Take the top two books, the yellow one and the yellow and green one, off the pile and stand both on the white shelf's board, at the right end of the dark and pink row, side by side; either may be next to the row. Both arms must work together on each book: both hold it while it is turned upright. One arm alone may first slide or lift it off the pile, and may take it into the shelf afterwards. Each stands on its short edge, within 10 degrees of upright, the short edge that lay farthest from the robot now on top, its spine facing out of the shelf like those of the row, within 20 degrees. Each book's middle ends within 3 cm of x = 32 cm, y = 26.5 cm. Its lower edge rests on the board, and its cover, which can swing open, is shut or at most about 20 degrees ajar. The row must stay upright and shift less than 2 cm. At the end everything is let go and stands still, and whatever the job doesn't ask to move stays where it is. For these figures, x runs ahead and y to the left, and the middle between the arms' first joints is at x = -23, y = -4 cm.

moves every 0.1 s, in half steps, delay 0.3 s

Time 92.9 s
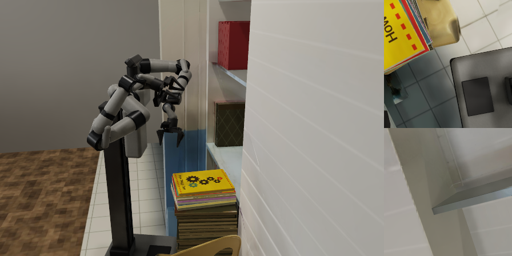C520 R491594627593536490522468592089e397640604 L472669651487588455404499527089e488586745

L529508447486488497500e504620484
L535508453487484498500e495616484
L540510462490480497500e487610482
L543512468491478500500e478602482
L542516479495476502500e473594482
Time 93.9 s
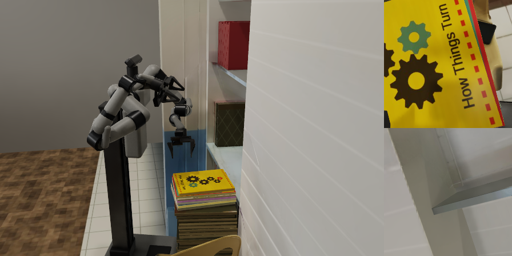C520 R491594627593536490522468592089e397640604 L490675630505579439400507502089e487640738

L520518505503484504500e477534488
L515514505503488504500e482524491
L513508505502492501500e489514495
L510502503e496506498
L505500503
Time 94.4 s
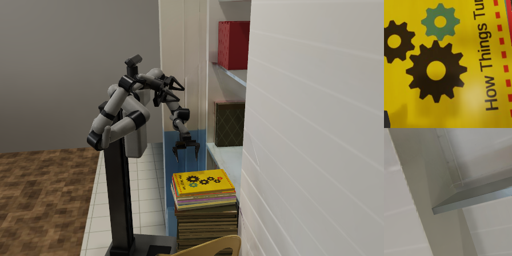C520 R491594627593536490522468592089e397640604 L496681631510580441401503487089e481651735

L505500503
L505500503
L505500503
L505500503
L505498503
L504498502
hold
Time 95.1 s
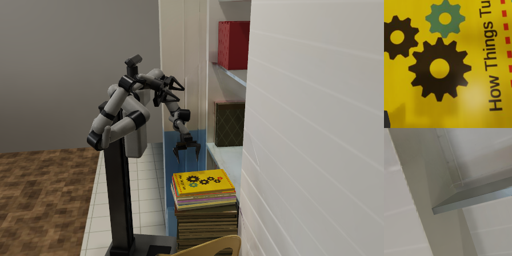C520 R491594627593536490522468592089e397640604 L497681631511580442401502484089e480653735

hold
hold
R504508496507504504460 L501500503496498503467
R509518491513508509460 L502500505495494506467
R518540478527518518465 L499502511487488513481
R527558469539524524485e501504498 L500508518482484518500
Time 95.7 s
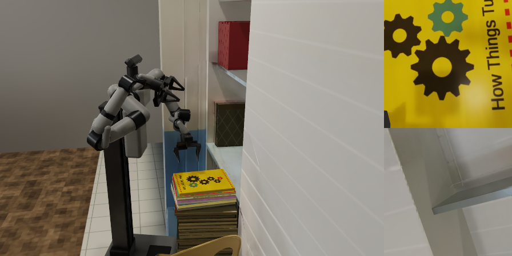C520 R491594627593536490522467592081e397640604 L498681631512580442401502484082e479653735

R532572467545528530500e503500495 L497514523479480523500
R532570467547532531500 L497510523478478525500e430564518
R533570465549532532500 L495510522476478526500e422564512
R535576466550530534500 L491514522475478528500
R534572464551530532500 L493514523477478527500
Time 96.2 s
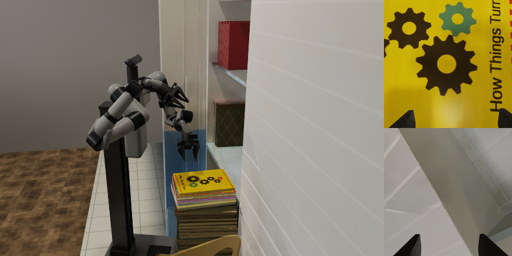C520 R497606619582555487547447571038e397639603 L500681635511573433405487471055e472662739

R532570463551532532500 L495508522476478526500
R532572464549532532500 L495504520474478525500
R532570467549530532500 L495508522477478524500e418534494
R531572469547534531500 L495508522477478524500e415530486
R529570470544538529500 L495506520474478525500
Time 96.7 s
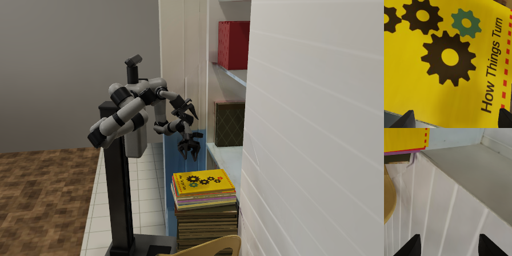C520 R506624609561580498577442525038e400634599 L500683641512560421419460458055e453674741

R522570478537544525500 L496502516474478525500
R518572478530552524500 L498498517472478524500
R515574483527554523500 L500496518472478524500
R509544491515532514500e520490492 L498496508482488513500e460504486
R504512500503508504500e508498497 L496494498491496504500e491500500
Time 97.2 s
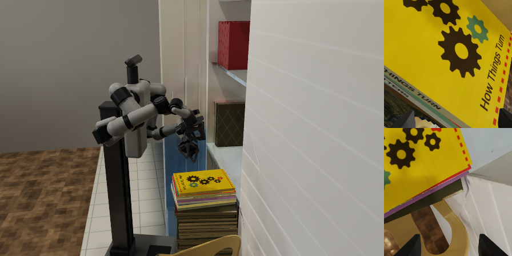C520 R513643601541590513589463473038e406629595 L501686648518548414439436452055e435681740

R504490500e502500501 L500488496e509500513
R507522490510524507500 L504492506489490508500
R506528492511524510500e516488495 L499498506491492509500e482502500
R504514500503508504500e509494496 L498502504496496504500e495500511
R509522491508524506500 L503498508487490509500
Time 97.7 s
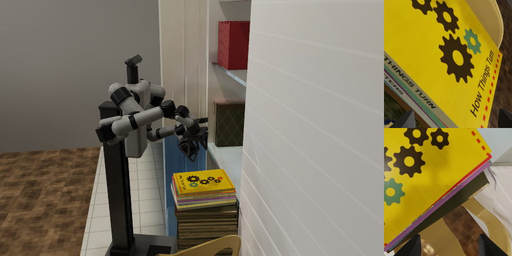C520 R514652599536592514583476450038e410627593 L501686650522539411450426455055e427682738

R507526490510524507500e519484494 L503500508489492508500e487500509
R504514497502508505500e511492496 L498502504496496504500e500500518
R509524491509526509500 L498500504488492510500
R507526490510526507500e523482494 L502502505488492510500e484500505
R510538489512532513500 L503512508485488512500
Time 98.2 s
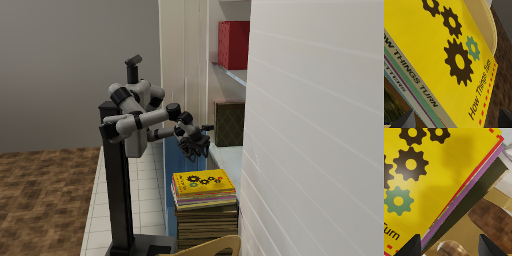C520 R515659597531594516575486435038e415623592 L501686652525535410459419457055e423682739

R510526489507524508500e525476495 L501506503487492509500e488500510
R509540487511534514500 L500514504485492512500
R512520490510526507500e529470497 L501508503489494508500e491500509
R507536486509530513500 L505514503483490512500
R506524492508520506500e525474499 L501508498487494509500e492500507
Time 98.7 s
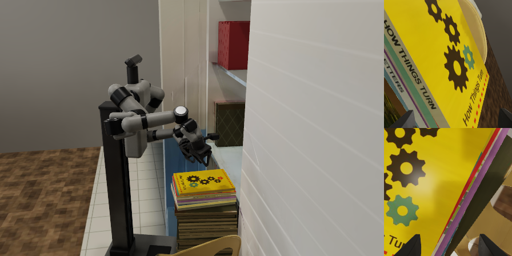C520 R516668595526595518556500417038e421618591 L502687653530528409468413463055e420682741

R505542487509528513500 L504520502483492512500
R512550490512532511500 L508518502478488513500
R509534487502516505500e527486505 L505516503484492510500e490500502
R500546496504512506500 L503514499483492512500
R497536496504510504500e514502503 L506504501486494506500e500500509
